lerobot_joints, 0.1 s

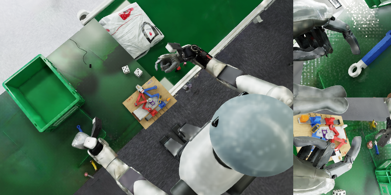R joints -40 -10 17 -56 -31 56 14, 434 -110 266, -47 87 15, 83 49 -26, 39, tips 94 96 105, 39 150 136, 15 103 70, -4 109 76, -20 105 68. L joints -33 17 -6 -58 -67 -32 25, 474 446 50, -10 14 -98, -86 -51 1, 51, tips 97 -99 97, 41 -158 135, 15 -102 70, -3 -112 70, -17 -107 70. Camera 246 168 1236, 14 -12 -98, -68 -73 -1
{"right_j1.pos": -39.6, "right_j2.pos": -10.2, "right_j3.pos": 16.7, "right_j4.pos": -55.9, "right_j5.pos": -31.1, "right_j6.pos": 55.5, "right_j7.pos": 14.2, "right_grip.pos": 44, "right_thumb_x.pos": 93.6, "right_thumb_y.pos": 95.6, "right_thumb_z.pos": 104.6, "right_index_x.pos": 39.4, "right_index_y.pos": 149.8, "right_index_z.pos": 135.7, "right_middle_x.pos": 14.9, "right_middle_y.pos": 103.5, "right_middle_z.pos": 69.9, "right_ring_x.pos": -3.6, "right_ring_y.pos": 109.0, "right_ring_z.pos": 76.3, "right_little_x.pos": -19.6, "right_little_y.pos": 104.7, "right_little_z.pos": 68.3, "left_j1.pos": -32.6, "left_j2.pos": 16.9, "left_j3.pos": -5.9, "left_j4.pos": -58.3, "left_j5.pos": -66.6, "left_j6.pos": -31.9, "left_j7.pos": 25.4, "left_grip.pos": 58, "left_thumb_x.pos": 97.5, "left_thumb_y.pos": -98.6, "left_thumb_z.pos": 96.6, "left_index_x.pos": 41.2, "left_index_y.pos": -157.8, "left_index_z.pos": 135.1, "left_middle_x.pos": 15.2, "left_middle_y.pos": -101.5, "left_middle_z.pos": 69.9, "left_ring_x.pos": -2.7, "left_ring_y.pos": -111.9, "left_ring_z.pos": 70.1, "left_little_x.pos": -17.1, "left_little_y.pos": -106.9, "left_little_z.pos": 70.0}

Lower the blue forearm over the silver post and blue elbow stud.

{"right_j1.pos": -39.6, "right_j2.pos": -10.2, "right_j3.pos": 16.7, "right_j4.pos": -55.9, "right_j5.pos": -31.1, "right_j6.pos": 55.5, "right_j7.pos": 14.2, "right_grip.pos": 48, "right_thumb_x.pos": 93.6, "right_thumb_y.pos": 95.7, "right_thumb_z.pos": 104.6, "right_index_x.pos": 39.4, "right_index_y.pos": 149.1, "right_index_z.pos": 135.6, "right_middle_x.pos": 14.9, "right_middle_y.pos": 103.5, "right_middle_z.pos": 69.9, "right_ring_x.pos": -3.6, "right_ring_y.pos": 109.0, "right_ring_z.pos": 76.3, "right_little_x.pos": -19.6, "right_little_y.pos": 104.7, "right_little_z.pos": 68.3, "left_j1.pos": -34.3, "left_j2.pos": 17.0, "left_j3.pos": -5.1, "left_j4.pos": -55.8, "left_j5.pos": -66.6, "left_j6.pos": -31.1, "left_j7.pos": 26.5, "left_grip.pos": 64, "left_thumb_x.pos": 97.5, "left_thumb_y.pos": -98.6, "left_thumb_z.pos": 96.6, "left_index_x.pos": 41.2, "left_index_y.pos": -157.7, "left_index_z.pos": 135.1, "left_middle_x.pos": 15.2, "left_middle_y.pos": -101.5, "left_middle_z.pos": 70.0, "left_ring_x.pos": -2.7, "left_ring_y.pos": -111.9, "left_ring_z.pos": 70.1, "left_little_x.pos": -17.1, "left_little_y.pos": -106.9, "left_little_z.pos": 70.0}
